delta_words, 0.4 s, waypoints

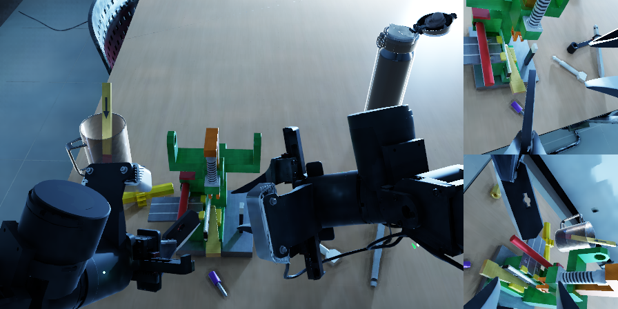R 17 431 399, -85 44 29, -17 -76 63, 39. L -75 442 349, 49 54 69, 87 -34 -35, 6. Camera 600, 0 65 76, 100 0 0

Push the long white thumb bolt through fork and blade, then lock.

R right 57 down 41 away 8 tipnear 18 cw 21 tipleft 4 open 1 L right 37 down 63 away 31 tipaway 11 ccw 17 tipleft 13 close 6
